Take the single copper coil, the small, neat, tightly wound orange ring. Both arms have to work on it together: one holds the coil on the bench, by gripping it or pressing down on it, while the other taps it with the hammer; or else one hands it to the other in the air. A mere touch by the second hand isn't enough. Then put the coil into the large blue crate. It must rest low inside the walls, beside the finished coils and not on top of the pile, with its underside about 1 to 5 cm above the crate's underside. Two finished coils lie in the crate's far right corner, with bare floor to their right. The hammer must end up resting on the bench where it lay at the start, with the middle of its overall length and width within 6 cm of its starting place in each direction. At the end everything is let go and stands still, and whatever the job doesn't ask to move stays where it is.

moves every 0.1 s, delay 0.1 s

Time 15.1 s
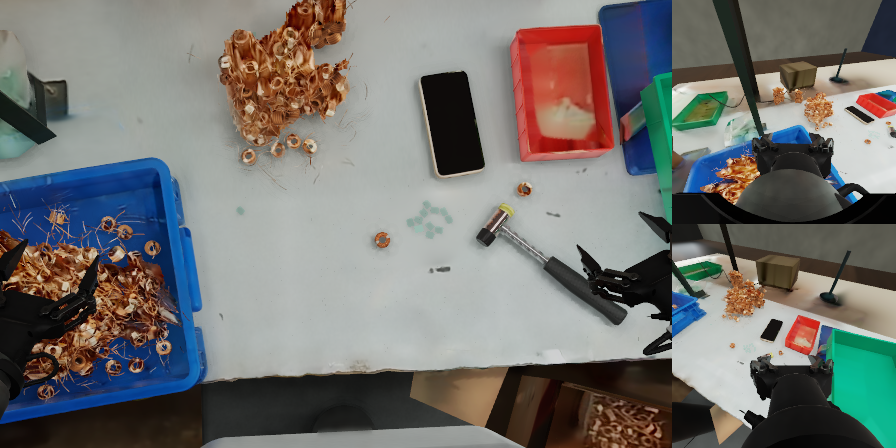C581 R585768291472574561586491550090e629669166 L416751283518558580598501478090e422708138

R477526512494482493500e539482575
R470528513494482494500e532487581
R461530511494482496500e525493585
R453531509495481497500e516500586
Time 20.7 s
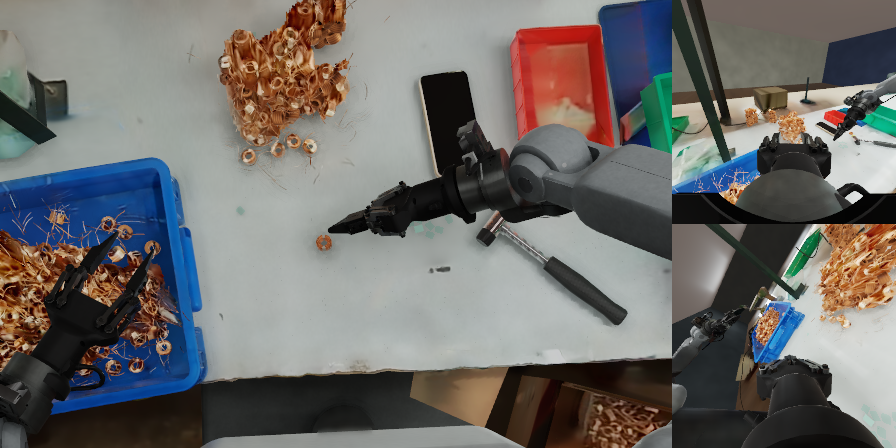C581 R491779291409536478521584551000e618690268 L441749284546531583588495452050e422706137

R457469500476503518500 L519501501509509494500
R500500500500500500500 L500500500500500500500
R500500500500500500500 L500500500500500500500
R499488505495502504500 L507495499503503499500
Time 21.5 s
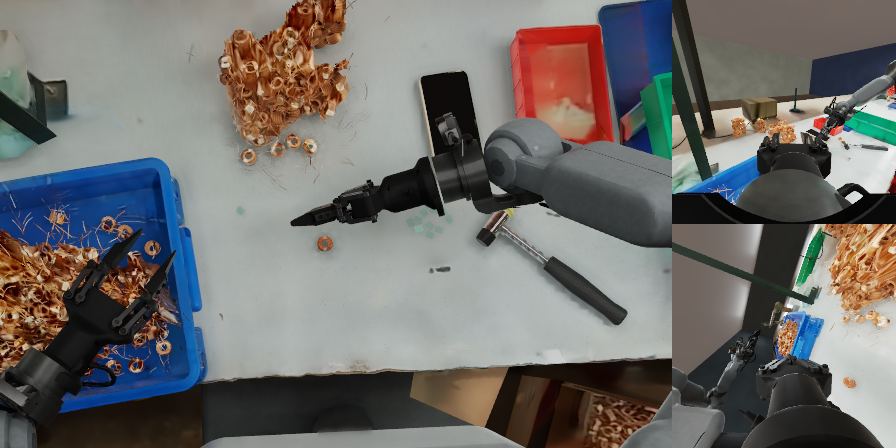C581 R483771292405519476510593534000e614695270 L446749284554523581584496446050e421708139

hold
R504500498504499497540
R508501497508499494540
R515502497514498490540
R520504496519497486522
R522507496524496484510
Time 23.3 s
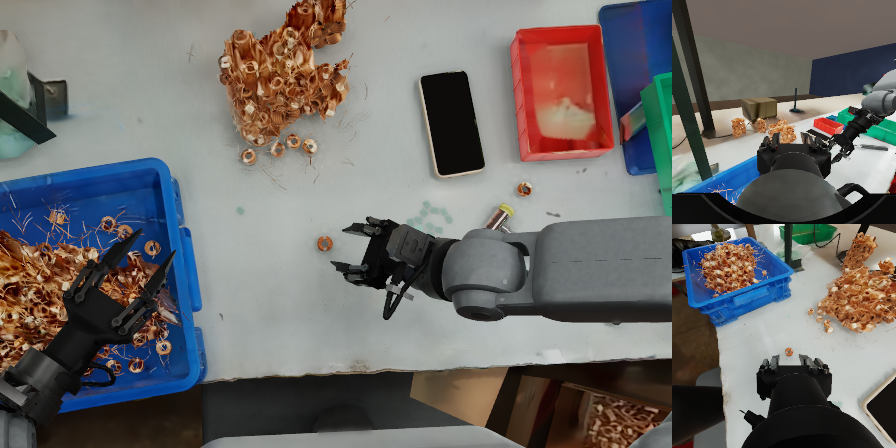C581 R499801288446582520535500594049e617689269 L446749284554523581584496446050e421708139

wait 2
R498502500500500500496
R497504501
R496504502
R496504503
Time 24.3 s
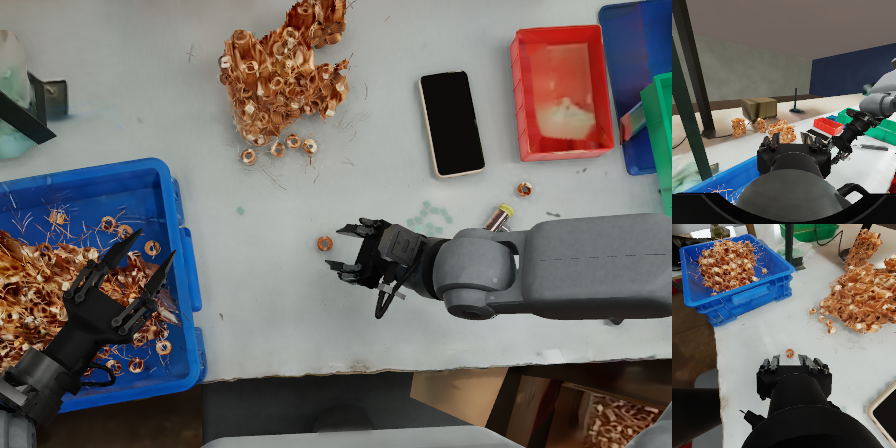C581 R497804288446582520535500594046e615691271 L446749284554523581584496446050e421708139

R496504503
R496504503
R496505503
R496505503
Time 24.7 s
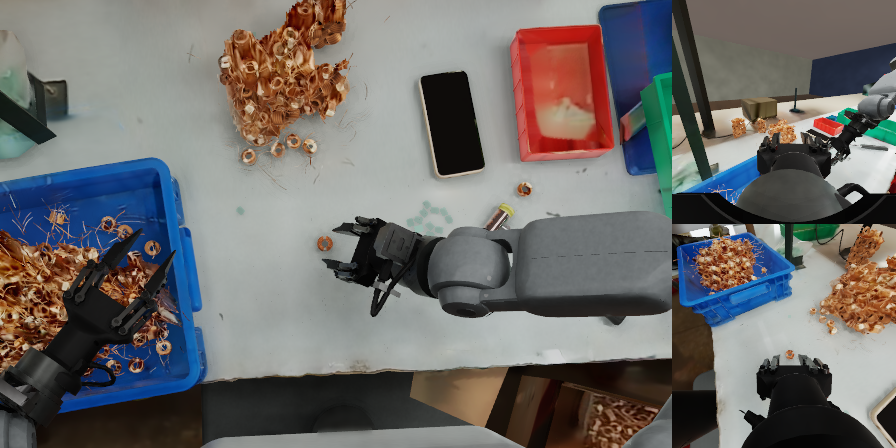C581 R495806289446582520535500594046e613692272 L446749284554523581584496446050e421708139

R496505502
R497505502
R497505503
R497505503
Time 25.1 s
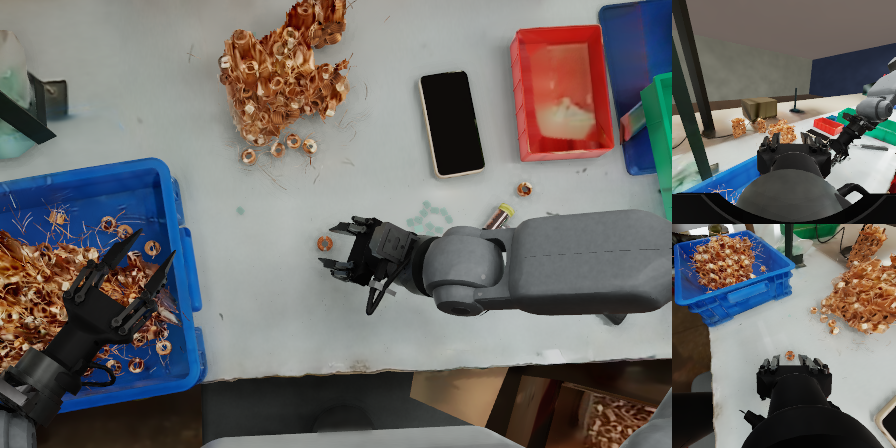C581 R494808290447582520535500594046e611694273 L446749284554523581584496446050e421708139

R497505502
R498505501
R498505501
R499505501
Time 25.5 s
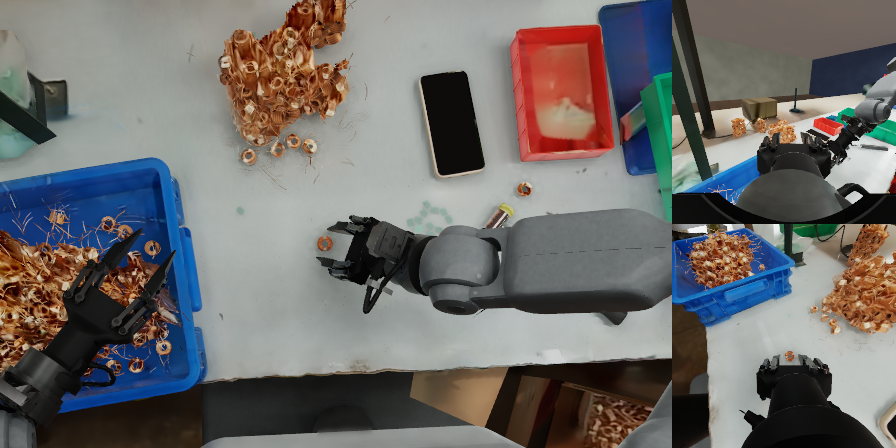C581 R494810290447582520535500594046e610695273 L446749284554523581584496446050e421708139

R499506500
R500506500
R500500500
R500500500
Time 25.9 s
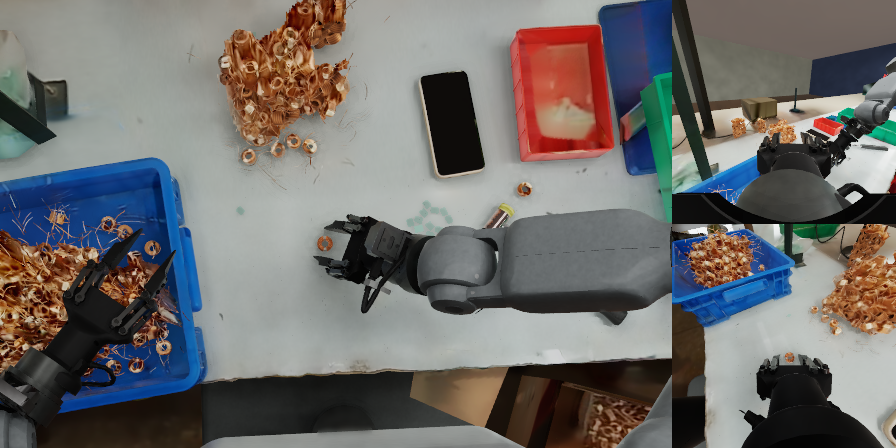C581 R493811291446582520535500594046e610696273 L446749284554523581584496446050e421708139

hold
hold
hold
hold
R502499502501500500460
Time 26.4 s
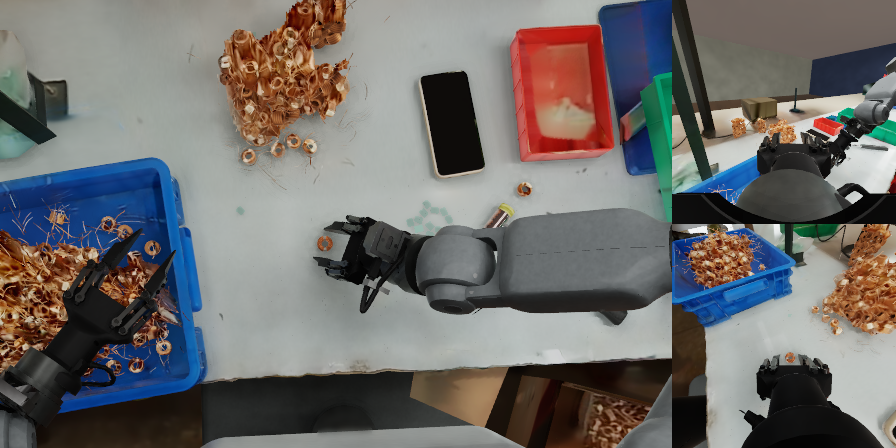C581 R492811290446582520535501594046e610696273 L446749284554523581584496446050e421708139

R503498502501500500460
R503499501500500501466
R501499501500500501479
R501499502500500500479
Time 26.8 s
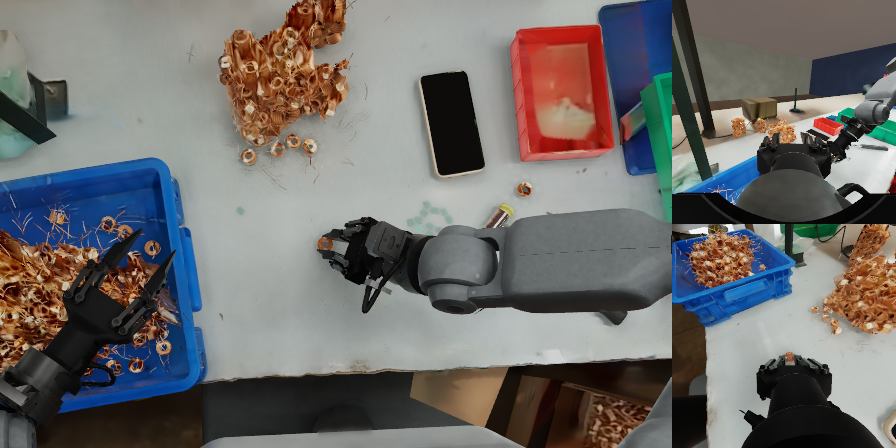C581 R493811290446582520535501594023e610695273 L446749284554523581584496446050e421708139

R501499502501500500479
R500499502
hold
hold
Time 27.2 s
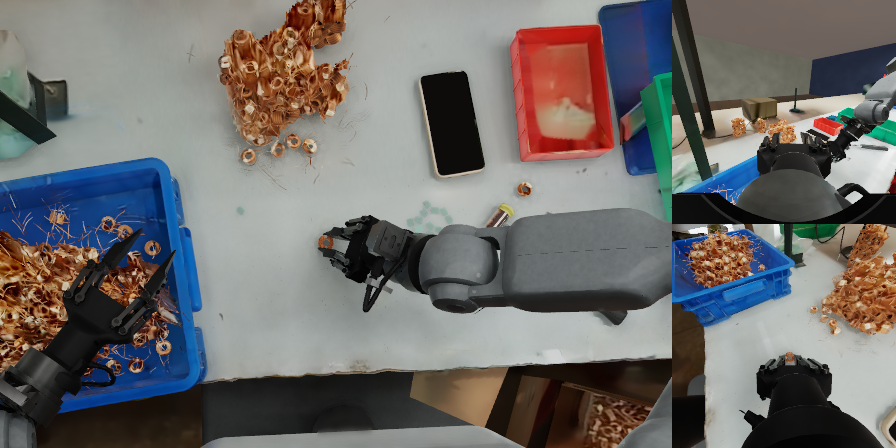C581 R493810291446581520535500594023e611695273 L446749284554523581584496446050e421708139

hold
R500496499496501503490 L501500500
R500492499492502505490 L502500500501501499500
R499483504487503509490 L503500499502502498500
R497476506483504513490 L504501499503503498500
R496472510480505515490 L505502500503503498500
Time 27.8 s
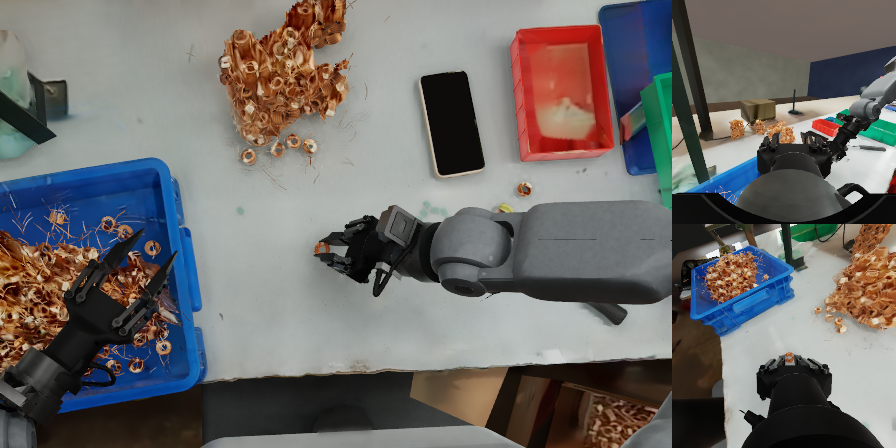C581 R491804288435576505535524590023e613692272 L447748284556520580582496444050e420709140

R493470510478505516490 L505502500503503498500
R488468511477505516490 L505501500504503498500
R485467510476506516490 L505501500504504497500
R482467509476505517490 L505501500503504497500
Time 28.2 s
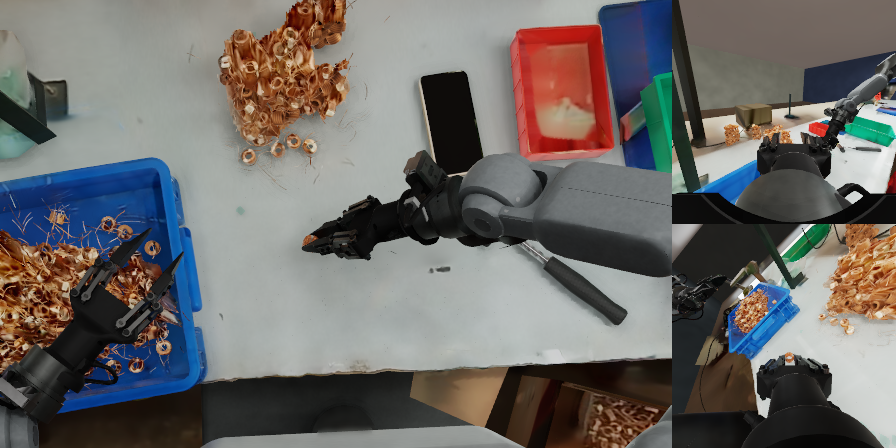C581 R486790289419557486531562572023e615691271 L449749284561513578579496439050e420711142

R479468505476504517490 L504502500503503498500
R478470504476505516490 L505501500504503498500
R475468502476505517490 L505501501504504497500
R474468501475504518490 L504501502503504497500
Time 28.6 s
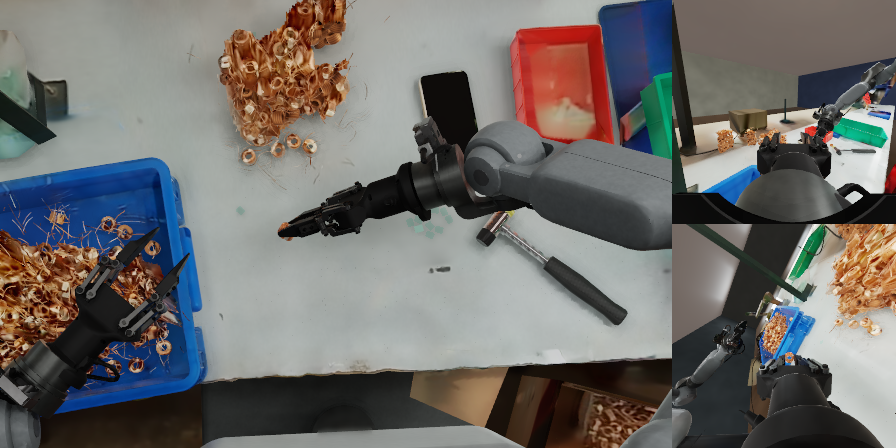C581 R477775290407528476516589543023e610696272 L451749284565507576576497435050e418714144

R474469501475504518490 L504502502503504498500
R474470501475504517490 L504501501504504498500
R474469500475503517490e476520507 L504501501504503497500
R475469500475504518490e475518507 L503501502503503497500
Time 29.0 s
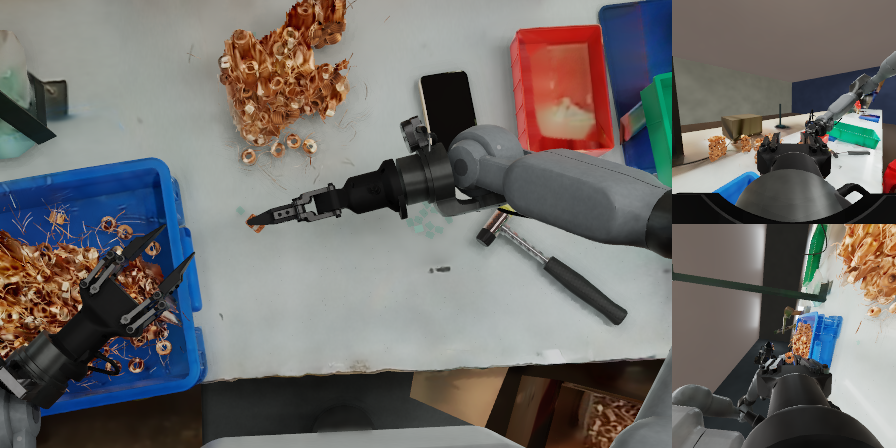C581 R468760292403495478493600506023e603705273 L452749285569501572572499431050e416717148

R477471498475503517490 L504501502503504498500
R481477496478502515490 L503501502503503498500
R483478498480503514490 L503501502503503498500
R488484499485502511490 L502501501502502499500
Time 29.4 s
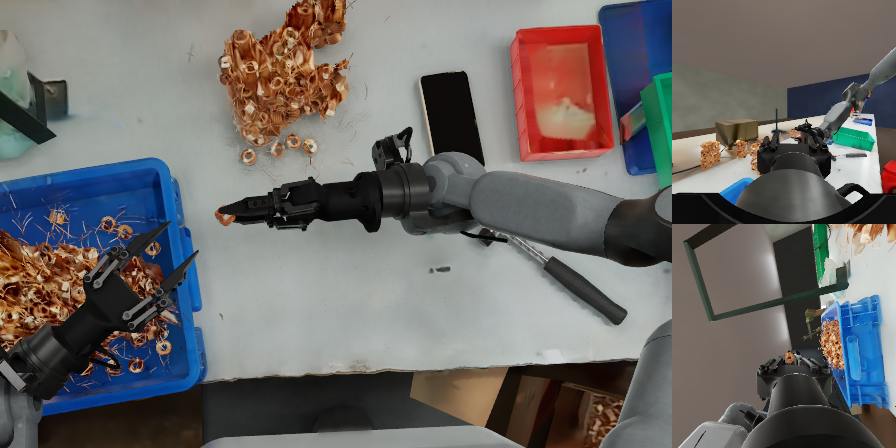C581 R461749293406468490471593475023e596711274 L454749285573496569569500427050e415720151

R492489497490501507490e487502507 L501500501
R496495500496501503490e491496509
R497498497
R498498499
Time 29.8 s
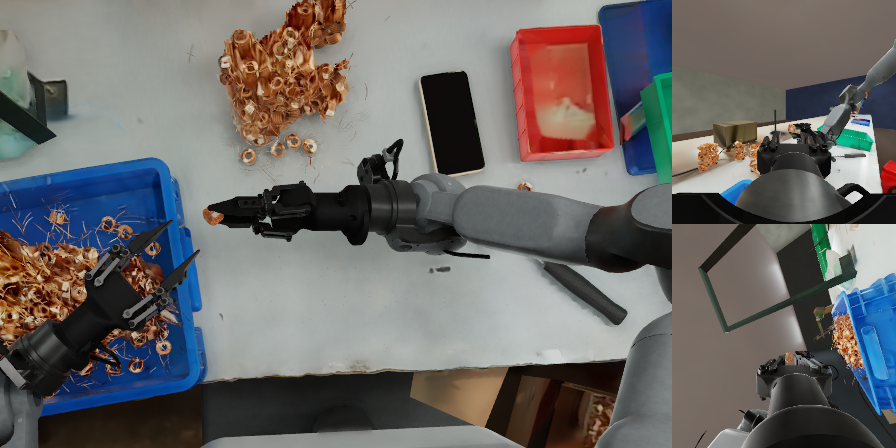C581 R459747292408462494466588468023e593713274 L454749285573495568568500427050e415721152

hold
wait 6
L508499506501501499500
L514498511
L511499509
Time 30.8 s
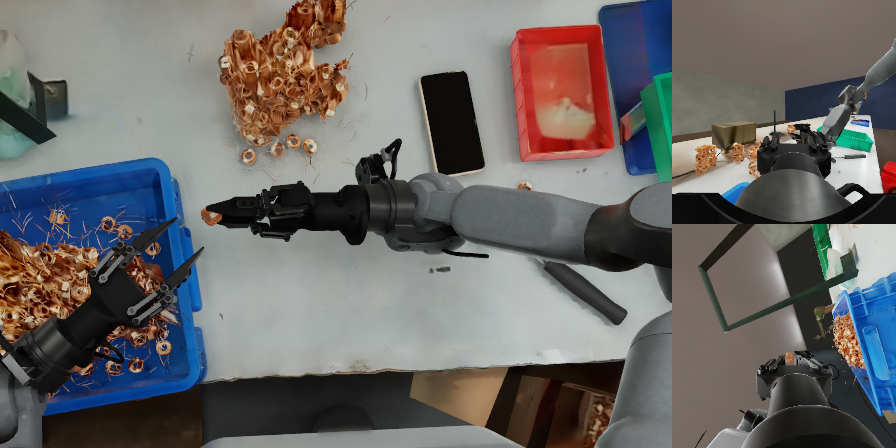C581 R459747292408462494466588468023e592713274 L457748288574494568568500426050e415722153

L509499506
L509499507
L509498507
L507499506
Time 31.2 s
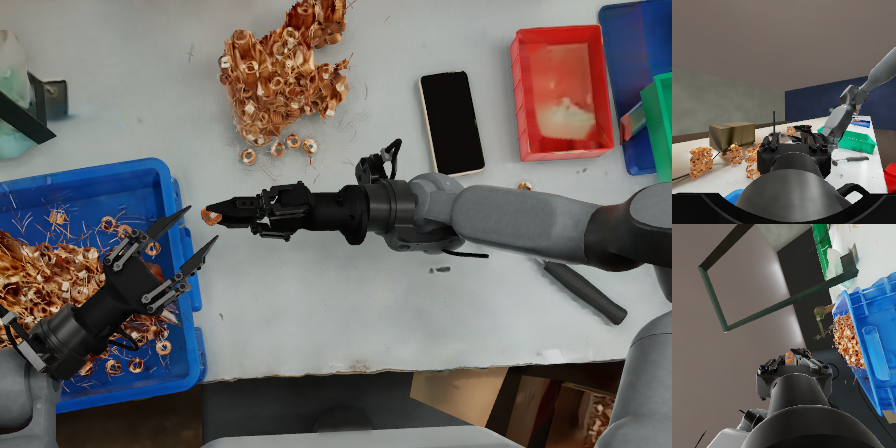C581 R459747292408462494466588468023e592713274 L460748291574494567568500426050e416725155

L506499504
L505500503
L504500503
L504500504
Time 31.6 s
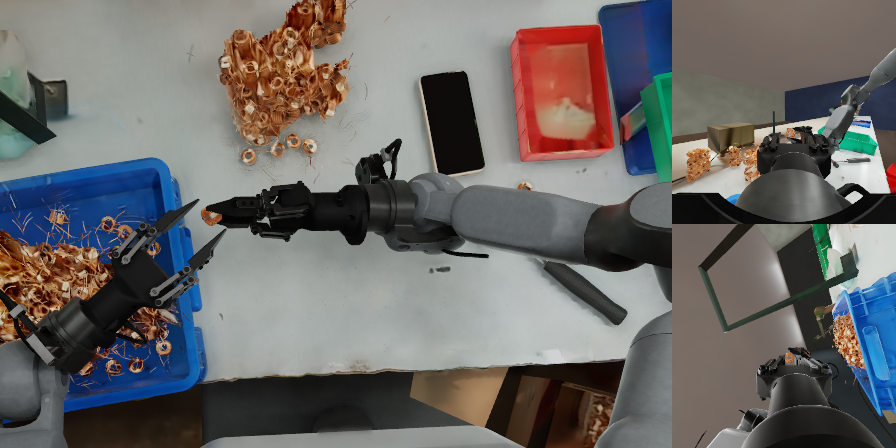C581 R459747292408462494466588468023e592713274 L462748292574494567568500426050e417726156

L504500504
L503500503
hold
hold
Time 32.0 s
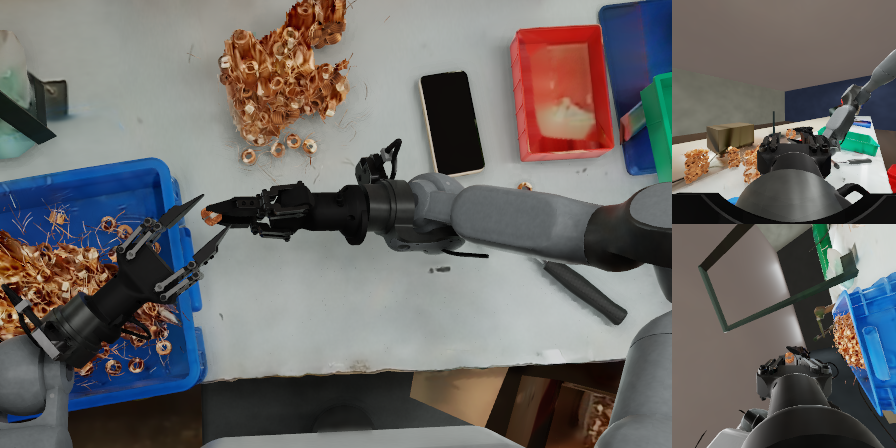C581 R459747292408462494466588468023e592713274 L463747293574493567568500426050e417726157

hold
hold
L500500500500500500460
L500500500500500500460
L500500500500500500461
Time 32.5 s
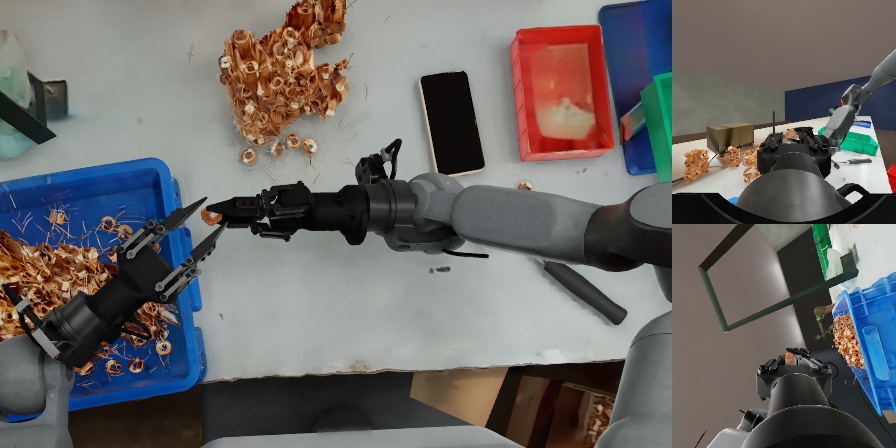C581 R459747292408462494466588468023e592713274 L463748293574494567567500426022e417726157

L500500500500500500478
L500500500500500500478
L500500500500500500478
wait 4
R500500500499500500528
R500500500499500500528
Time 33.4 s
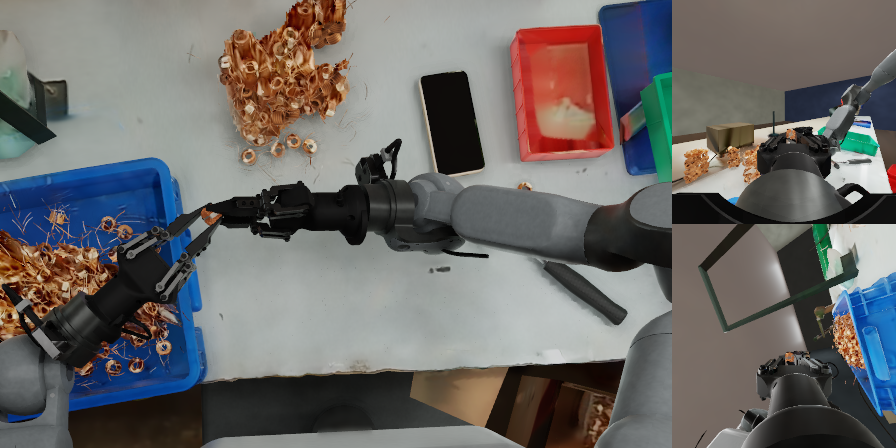C581 R459746292408462494466588468025e592713274 L463748293574494567568500426022e417726157

R500500500500500500524
R500501501500500500508
hold
hold
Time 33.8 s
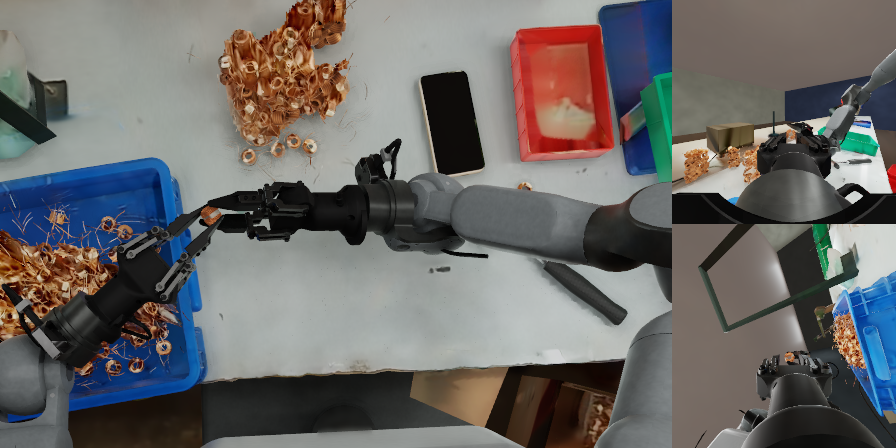C581 R459747292408462494466588468049e593713274 L463748293574494567568500426022e416726157

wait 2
R507503500 L494501497497500504490
R514506501 L489503493494501507490
R526513502 L473506492490501513490
R536517503 L461512492486501517490
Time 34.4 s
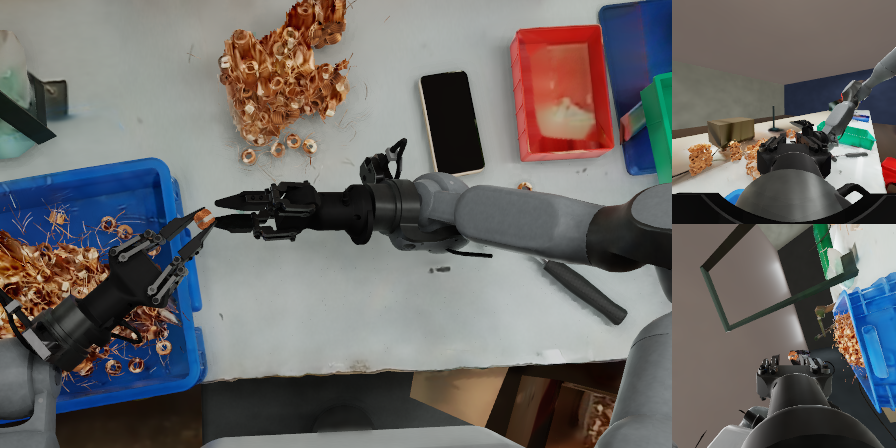C581 R464748292408461493465588468049e594713274 L458750291574508567567499426022e411721156

R539520503e510495497 L451515497486501519490
R538520503e509495498 L448520501485501519490
R528515502 L446524505486500518490
R520510503 L446528507486500518490
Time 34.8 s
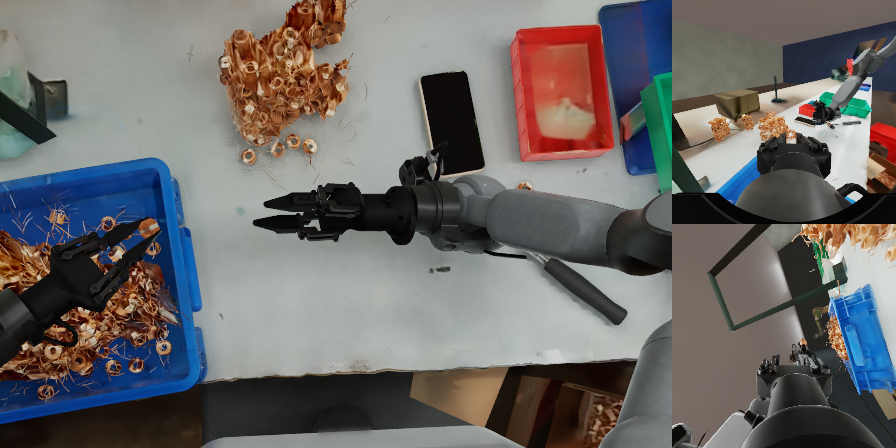C581 R477754293408461494465588468049e597712273 L438758290568541560566500425022e396711160

R510505502 L448533508485501518490
R504503500 L451534510485501518490
L461537508485501518490
L470537506485501518490
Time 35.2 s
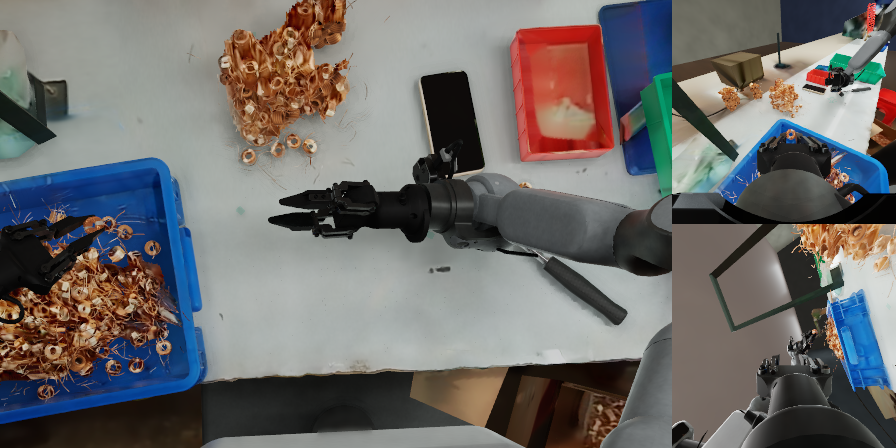C581 R479755294408461494465588468049e598712272 L418773293554570547565500424022e382704171

R501502500 L484527503489501513490
L493519501493500509490
L499510499496500504490
L500502500
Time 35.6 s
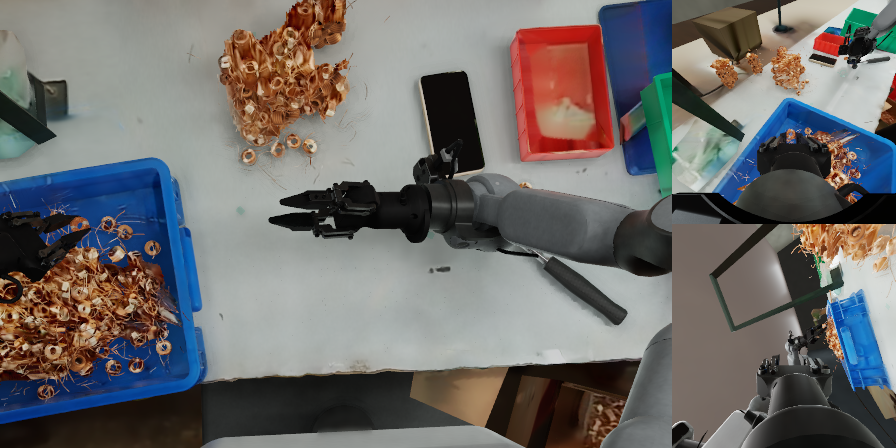C581 R479755294408461494465588468049e598712272 L414781294544582538565500424022e375700180

L500500500
hold
hold
L508509505
L516518510
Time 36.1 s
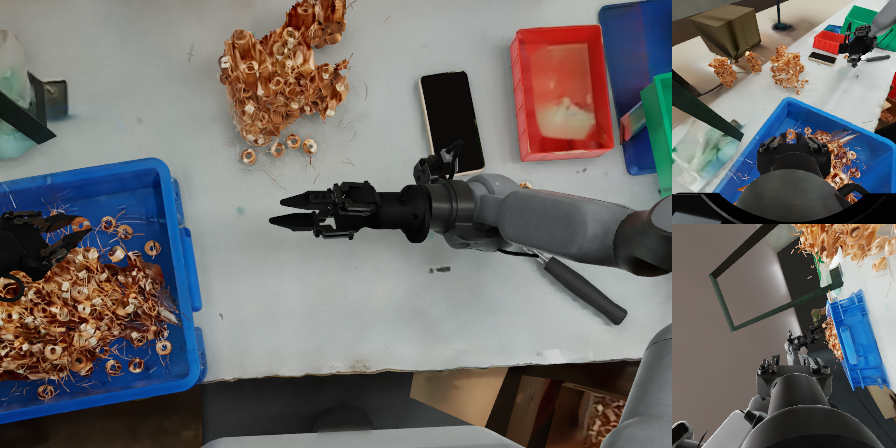C581 R480755294408462494465588468049e598712272 L415782295544582538565500424022e376702183

L523528513
L524534515
L522535513
L518533511
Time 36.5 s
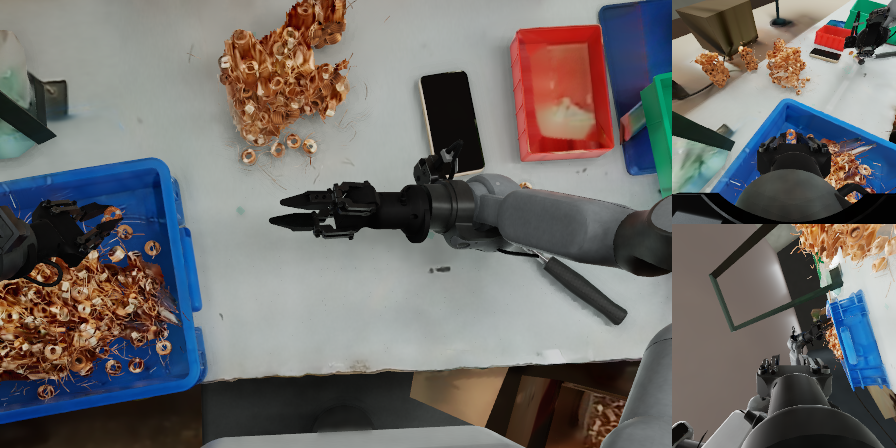C581 R480755294408462494465588468049e598712272 L424795300544582537565500424022e378709189

L511526508e507514512
L507520505e504508509
L502513503
L502510502
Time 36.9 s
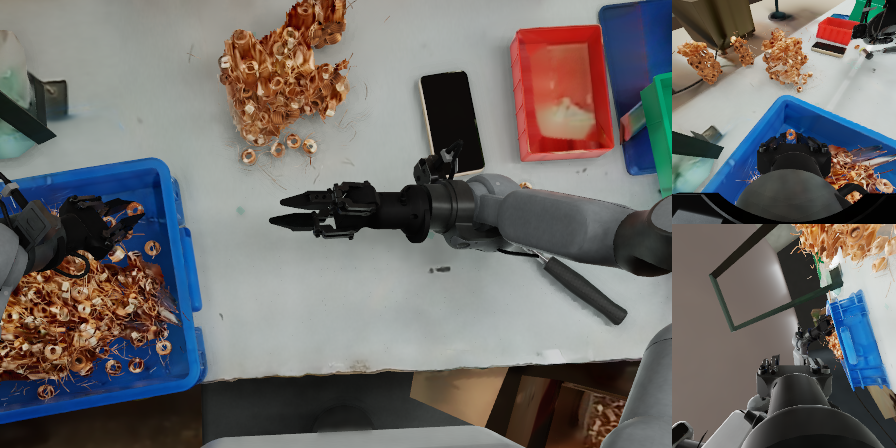C581 R480755294408462494465588468049e598712272 L427803303544582537565500424022e381714193

L501507502
L501505501
L500502501
hold
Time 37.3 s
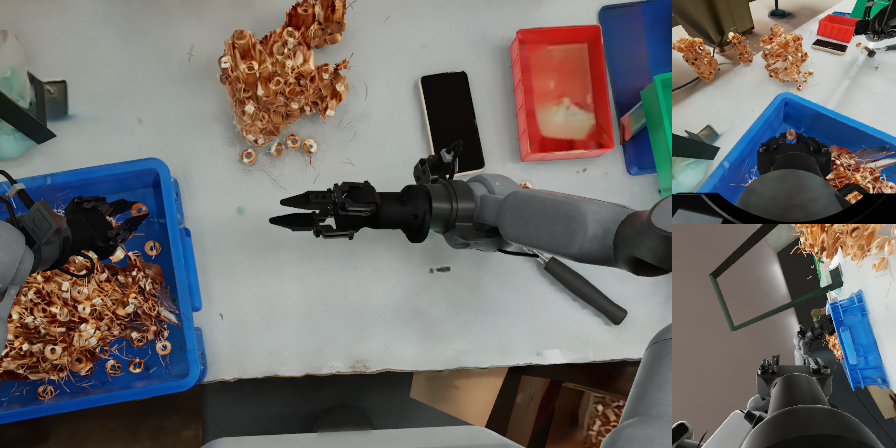C581 R480755294408462494465588468049e598712272 L428805303544582537565500424022e382716193

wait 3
L500500500500500500516
L500500500500500500516
L500500500500500500514
L500500500500500500505
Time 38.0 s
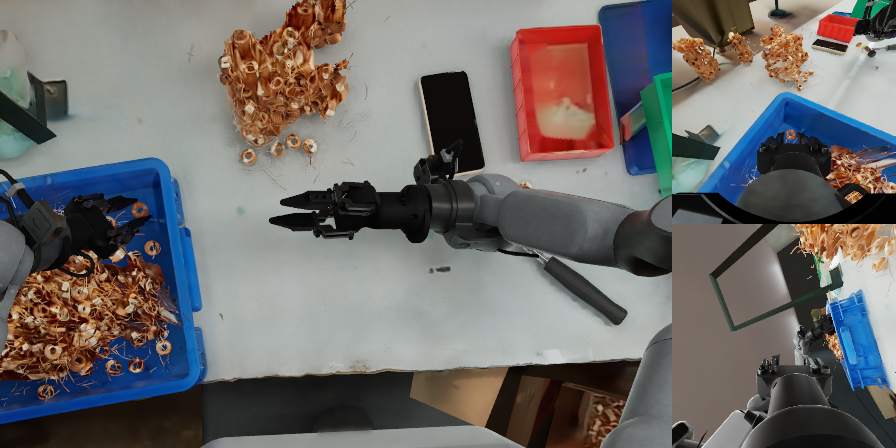C581 R480755294408462494465588468049e598712272 L428805303544582537565500424036e382716193

hold
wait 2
L498491498
L495483496
L490469493
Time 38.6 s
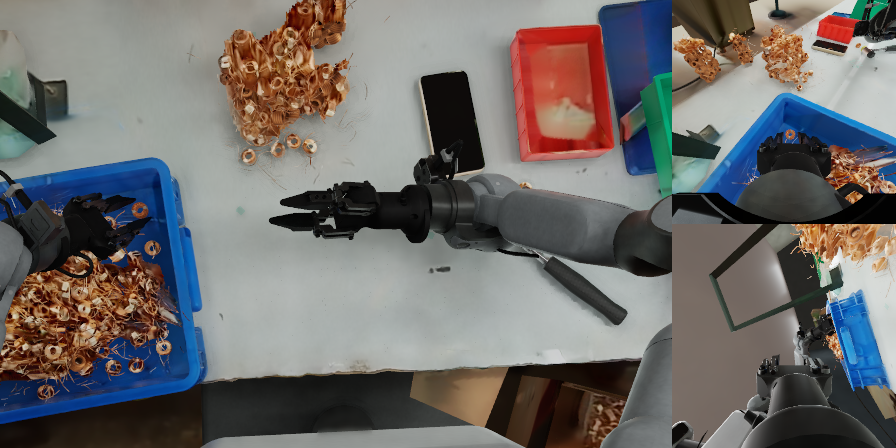C581 R480755294408462494465588468049e598712272 L427802303544582537565500424037e380713192

L487462489
L484459487
L483461484
L483465484
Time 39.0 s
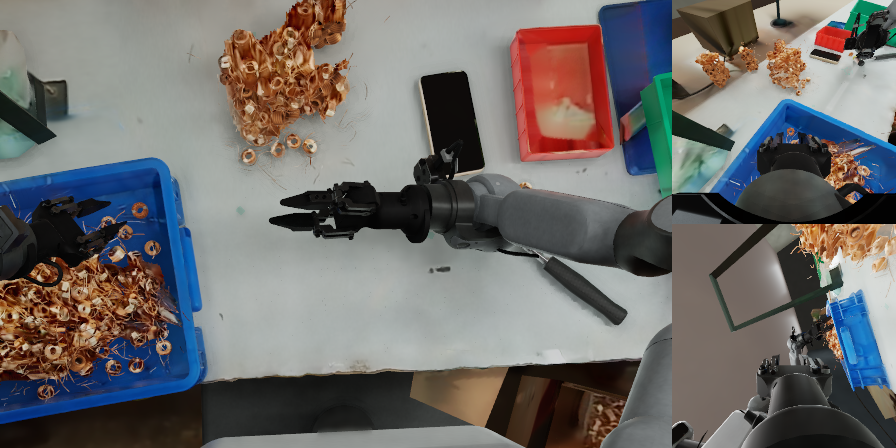C581 R480755294408462494465588468049e598712272 L420787297544582537565500424037e375702187

L483469485e490468484
L491483491e494480491
L497494497
L502499498
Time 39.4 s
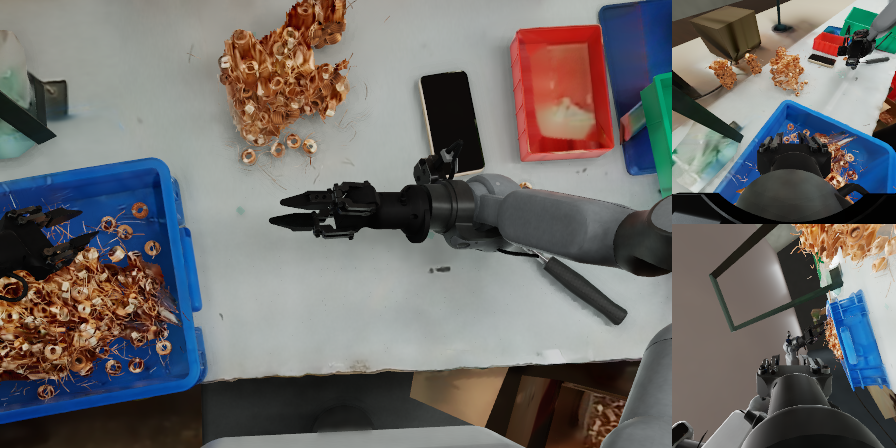C581 R480755294408462494465588468049e598712272 L416779294544582537565500424037e372694182

hold
hold
hold
hold
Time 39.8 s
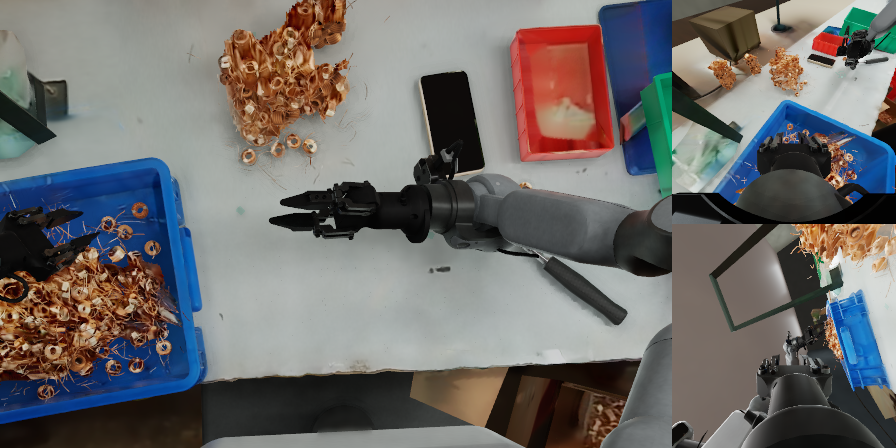C581 R480755294408462494465588468049e598712272 L416779294544582537565500424037e372694182

hold
hold
hold
hold
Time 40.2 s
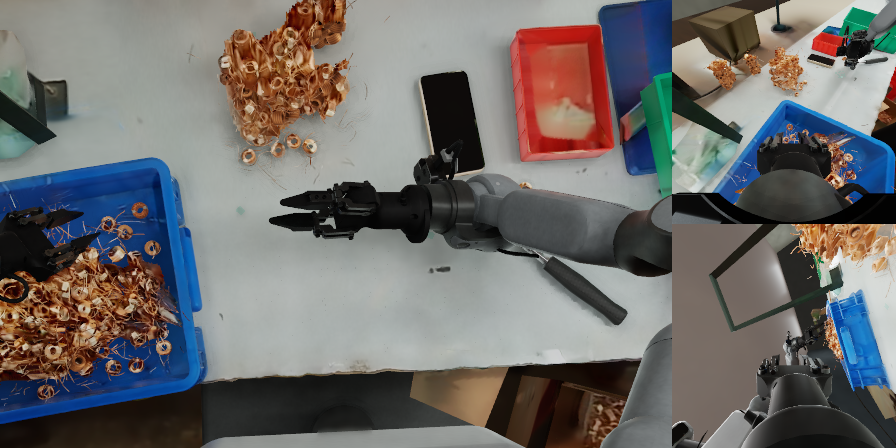C581 R480755294408462494465588468049e598712272 L416779293544582537565500424037e372694182

hold
hold
hold
hold
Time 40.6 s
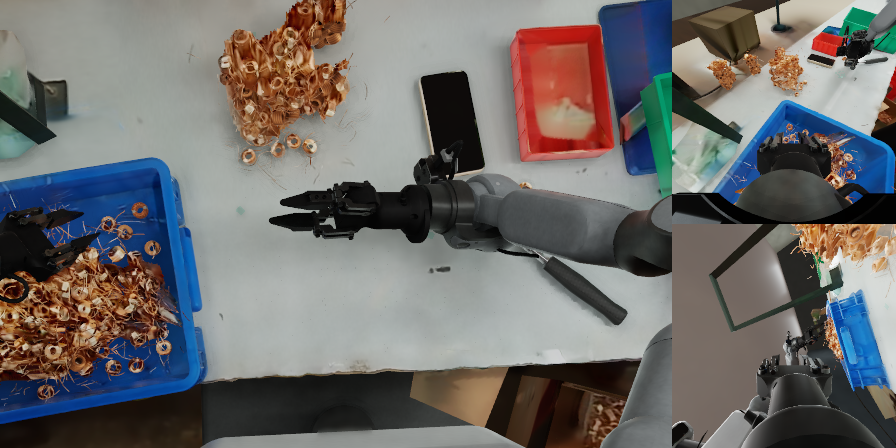C581 R480755294408462494465588468049e598712272 L416779293544582537565500424037e372694182

hold
hold
hold
hold
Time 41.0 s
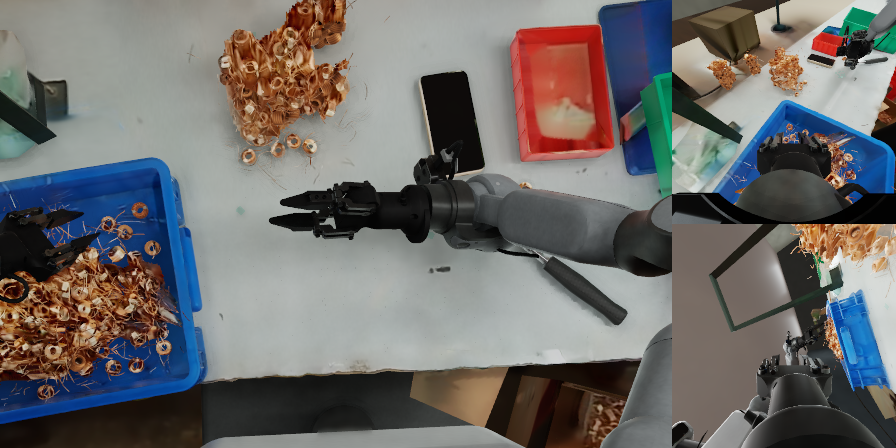C581 R480755294408462494465588468049e598712272 L416779293544582537565500424037e372694182

done
